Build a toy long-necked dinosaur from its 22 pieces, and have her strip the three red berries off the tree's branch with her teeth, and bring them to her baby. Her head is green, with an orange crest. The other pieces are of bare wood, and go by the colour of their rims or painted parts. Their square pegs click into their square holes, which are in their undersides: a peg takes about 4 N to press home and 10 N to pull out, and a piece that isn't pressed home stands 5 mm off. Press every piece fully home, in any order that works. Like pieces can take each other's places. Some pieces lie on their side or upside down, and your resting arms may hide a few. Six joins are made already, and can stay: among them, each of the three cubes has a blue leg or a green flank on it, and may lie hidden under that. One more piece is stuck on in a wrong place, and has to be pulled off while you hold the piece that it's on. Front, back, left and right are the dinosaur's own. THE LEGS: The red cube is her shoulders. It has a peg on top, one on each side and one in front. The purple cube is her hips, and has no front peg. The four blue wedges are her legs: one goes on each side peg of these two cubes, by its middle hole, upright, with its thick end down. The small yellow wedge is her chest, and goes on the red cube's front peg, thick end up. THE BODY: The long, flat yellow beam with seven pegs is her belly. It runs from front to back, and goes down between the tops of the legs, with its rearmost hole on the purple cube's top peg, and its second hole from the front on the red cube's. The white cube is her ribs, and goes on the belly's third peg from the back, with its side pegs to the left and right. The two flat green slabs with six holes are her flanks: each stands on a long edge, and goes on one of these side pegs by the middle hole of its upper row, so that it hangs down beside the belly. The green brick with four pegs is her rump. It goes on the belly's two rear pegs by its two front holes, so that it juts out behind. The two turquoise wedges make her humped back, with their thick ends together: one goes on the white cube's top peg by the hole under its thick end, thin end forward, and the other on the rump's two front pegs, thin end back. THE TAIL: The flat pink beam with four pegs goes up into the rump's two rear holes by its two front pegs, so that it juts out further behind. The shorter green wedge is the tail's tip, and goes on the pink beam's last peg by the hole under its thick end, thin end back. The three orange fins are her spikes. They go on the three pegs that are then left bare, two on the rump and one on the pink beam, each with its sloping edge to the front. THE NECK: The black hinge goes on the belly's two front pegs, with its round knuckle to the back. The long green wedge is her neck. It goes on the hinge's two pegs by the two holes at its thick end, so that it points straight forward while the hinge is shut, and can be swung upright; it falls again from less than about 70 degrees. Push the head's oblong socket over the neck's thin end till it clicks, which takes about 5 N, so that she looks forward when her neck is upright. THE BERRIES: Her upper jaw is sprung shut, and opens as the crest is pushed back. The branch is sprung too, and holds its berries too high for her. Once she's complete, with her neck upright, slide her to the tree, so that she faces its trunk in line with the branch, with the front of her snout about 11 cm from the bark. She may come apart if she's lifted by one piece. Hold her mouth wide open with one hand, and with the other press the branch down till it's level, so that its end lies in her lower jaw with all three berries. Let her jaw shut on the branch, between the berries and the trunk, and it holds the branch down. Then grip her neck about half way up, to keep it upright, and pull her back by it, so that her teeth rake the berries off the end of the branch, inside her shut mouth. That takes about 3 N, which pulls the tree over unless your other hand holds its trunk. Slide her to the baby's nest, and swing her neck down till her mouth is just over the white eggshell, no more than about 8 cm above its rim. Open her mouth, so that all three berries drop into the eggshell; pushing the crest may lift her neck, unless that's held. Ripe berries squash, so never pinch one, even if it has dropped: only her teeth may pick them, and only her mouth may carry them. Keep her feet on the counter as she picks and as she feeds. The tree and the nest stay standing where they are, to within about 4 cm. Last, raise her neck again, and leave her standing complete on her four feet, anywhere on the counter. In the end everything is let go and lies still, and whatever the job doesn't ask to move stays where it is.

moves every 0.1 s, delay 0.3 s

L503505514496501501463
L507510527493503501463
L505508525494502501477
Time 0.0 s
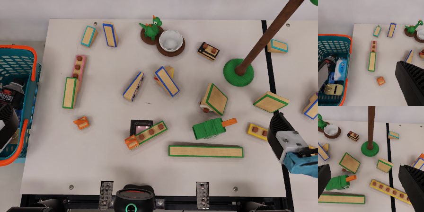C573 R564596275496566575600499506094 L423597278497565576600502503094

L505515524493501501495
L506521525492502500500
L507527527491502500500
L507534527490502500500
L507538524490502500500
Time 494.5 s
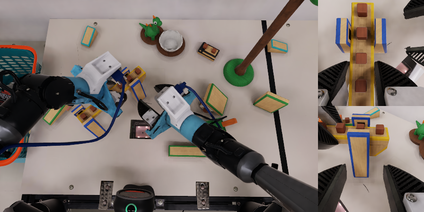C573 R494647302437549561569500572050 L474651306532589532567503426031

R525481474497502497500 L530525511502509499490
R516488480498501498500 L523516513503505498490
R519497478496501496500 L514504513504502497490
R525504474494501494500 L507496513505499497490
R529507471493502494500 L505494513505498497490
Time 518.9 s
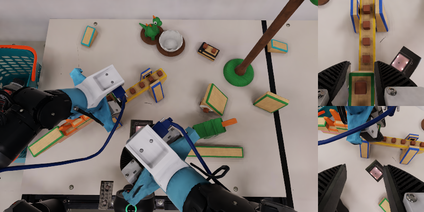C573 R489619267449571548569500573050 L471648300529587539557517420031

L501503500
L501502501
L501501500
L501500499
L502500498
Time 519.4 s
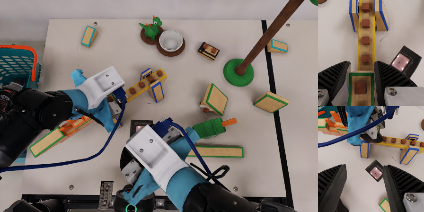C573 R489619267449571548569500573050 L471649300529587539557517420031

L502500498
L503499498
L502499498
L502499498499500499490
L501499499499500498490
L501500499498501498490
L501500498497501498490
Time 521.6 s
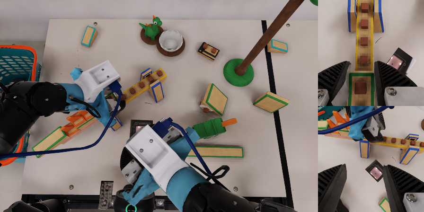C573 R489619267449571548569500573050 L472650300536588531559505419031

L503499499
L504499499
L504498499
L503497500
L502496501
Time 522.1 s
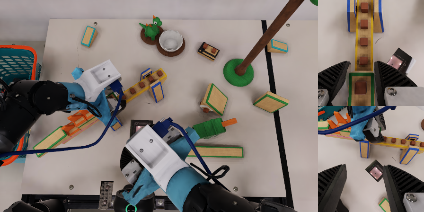C573 R489619267449571548569500573050 L472651300536588530558504419031

L502498501
L502499500
L501499500
L501499499
L501500499
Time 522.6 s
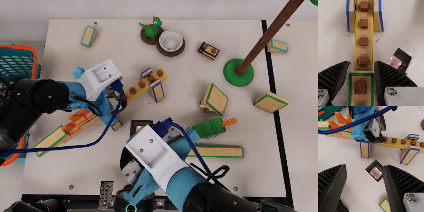C573 R489619267449571548569500573050 L472651300536589529558504419031

hold
hold
hold
L499507498499500500490
L498515496498500500490
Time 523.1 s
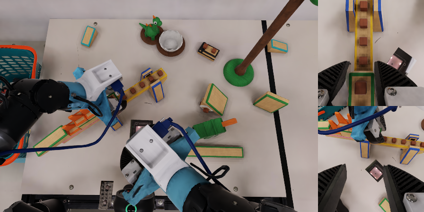C573 R489619267449571548569500573050 L472651300536589529558504418031

L497520493496500501490
L496526489493501503490
L495532485491501504490
L494536481488502505490
L493537479488502506490
L492540477486502506490
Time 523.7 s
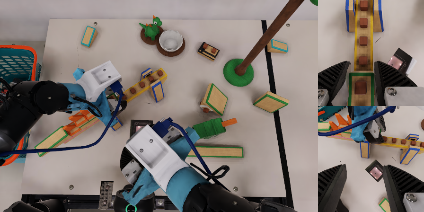C573 R489619267449571548569500573050 L473653300537588530558503419031

L492538477487502506490
L492536477488502506490
L492535477488502506490
L493535478488502506490
L493535478488502506490
L492534478488502506490
L495519487494501504490
L498504497499501501490
L499501498499501501490
L499495500500501501490
L499496499
L499497499
L499497499
L499497499
L500497499
L500497499
L500497499
L500498499
L500498499
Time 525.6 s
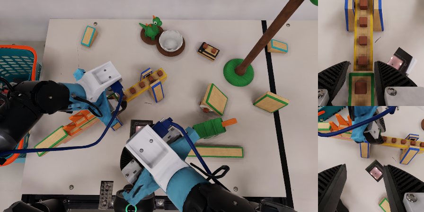C573 R489619267449571548569500573050 L472653300536588529558503418031

L500498499
L501498499
L500498500
L500498500
L501498500
hold
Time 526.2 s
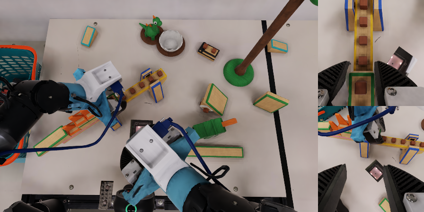C573 R489619267449571548569500573050 L472653300536589529557503418031

hold
L501498500500500500521
L501498500500500500521
L501498500500500500517
hold
L500503497
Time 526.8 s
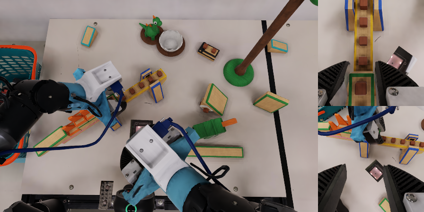C573 R489619267449571548569500573050 L472652300536588529557504418048

L500503497
L500503497
L496496495
L493489492
L489480490
L486473490
L489481492
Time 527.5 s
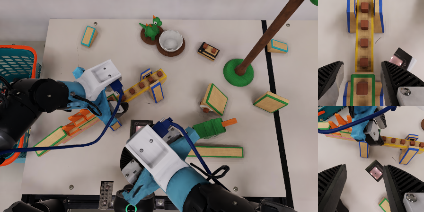C573 R489619267449571548569500573050 L472650299536589529557503418050

L493491495
L496499498
L497501499
L498500499
L498500499
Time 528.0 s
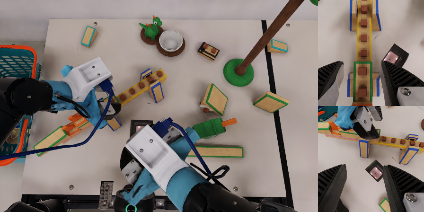C573 R489619267449571548569500573050 L469643297536588529557504418050

hold
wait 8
R508500512498506500539
R516500525497512500539
R523502534496517500525
R525505536495520499506
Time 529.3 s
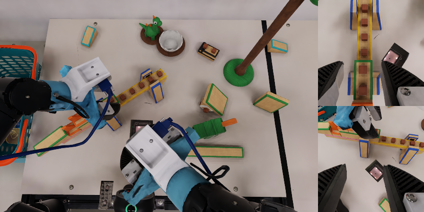C573 R489619268449571548569501572064 L468643297536589529557504418050

R520505528495517500500
R520507528495517500500
R522509531495518500500
R519508527496515500500
R520511528496516500500
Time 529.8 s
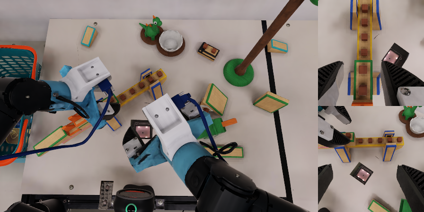C573 R498620283464574556586503552088 L468643297536589529557504418050

R521513530496517500500
R519512527496516500500
R520513528496516500500
R522515530496517500500
R521514528497516500500
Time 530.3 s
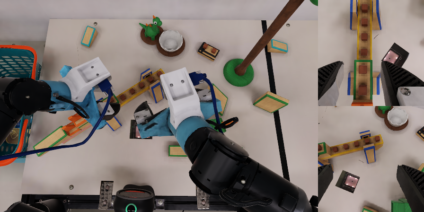C573 R505624294476578558594505533088 L468643297536589529557504418050

R521516529497516500500
R521517530497517500500
R520517530497516500500
R521519530497516500500
R521520531497516500500
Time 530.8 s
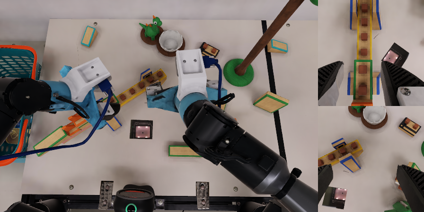C573 R513631306490581558599505510088 L468643297536589529557504418050

R522521531497516500500
R522522531497516500500
R522522531497516500500
R522522532497516500500
R516516522498511500500
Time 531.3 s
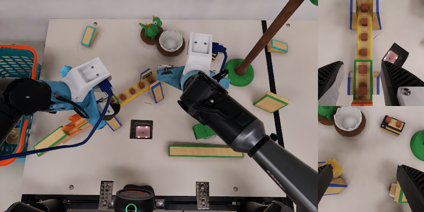C573 R521640319503584555599504488088 L468643297536589529557504418050

R517516521498511500500
R519518524498512500500
R521521527498513500500
R519517520498511499500
R516514516498509499500
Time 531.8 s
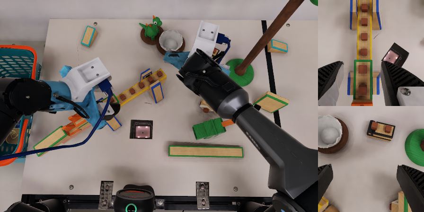C573 R527649330512585551595504471088 L468643297536589529557504418050

R514512515498508500500
R513510514499508500500
R512509511499507500500
R510508508499506500500
R509506507499505500500
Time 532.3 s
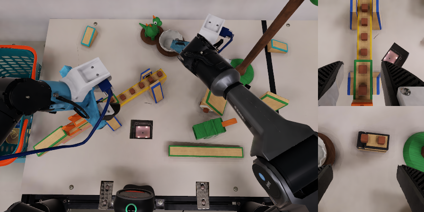C573 R532656339519586547591502459088 L468643297536589529557504418050

R508505506499504500500
R508504505499504500500
R508504504499504500500
R508505504499504500500
R506504502499503500500
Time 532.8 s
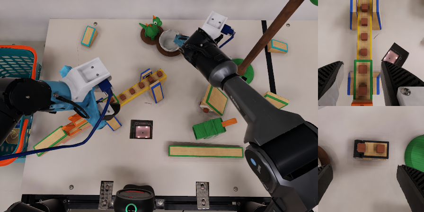C573 R534659342521587545589502455088 L468643297536589529557504418050

R505502501
R504500499
R503499499
R503499499
R503499499
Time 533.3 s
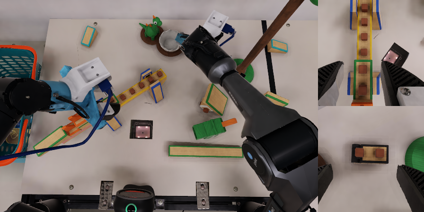C573 R535660344522587544588502453088 L468643297536589529557504418050

R503500498
R503501498
R503501498
R503501498
R504501498
R503500498
R503500498
R503500498
R502501498
R505508502499502500500
R508515505
R509517506
R508515507500502500500
R504510506
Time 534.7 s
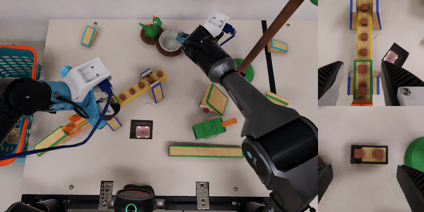C573 R537662344523587543587501451088 L468643297536589529557504418050

R503508506
R502506506
R503506506
R503506506
R503507507
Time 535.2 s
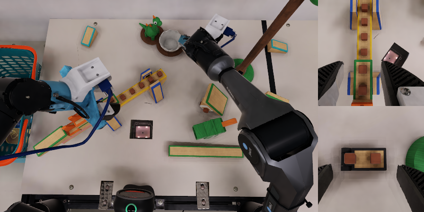C573 R539667345524588542586500450088 L468643297536589529557504418050

R503506506
R502503505
R501500504
R500499503502500500460
R500498503502500500460
